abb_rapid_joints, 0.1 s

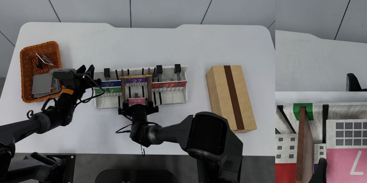R joints 71 118 -50 -88 45 -38, 262 -1 80, 73 7 -68, -7 100 2, 71. L joints -24 84 -20 -14 -46 -8, 348 188 219, 93 -21 -31, -13 -96 26, 29. Camera -5 3 877, 37 -1 -93, 0 -100 1
T_ROB_R: MoveAbsJ [70.6,117.6,-50.1,-87.7,45.1,-38.1], vmax, fine, tool0;
T_ROB_R: g_MoveTo 71.0;
T_ROB_L: MoveAbsJ [-24.1,83.8,-19.7,-14.2,-46.1,-7.5], vmax, fine, tool0;
T_ROB_L: g_MoveTo 29.1;

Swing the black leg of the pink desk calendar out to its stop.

T_ROB_R: MoveAbsJ [69.8,118.5,-50.0,-89.7,45.0,-36.5], vmax, fine, tool0;
T_ROB_R: g_MoveTo 30.6;
T_ROB_L: g_MoveTo 29.6;
